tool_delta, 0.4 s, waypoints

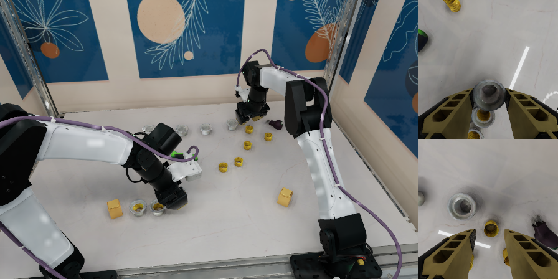R 146 626 867, -9 95 30, 91 -4 41, 44. L -89 619 505, 35 91 21, 44 4 -90, 48. Camera 676, 0 64 77, 100 0 0

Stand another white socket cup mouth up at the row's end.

R498503498503499500501 L507502500500503501495
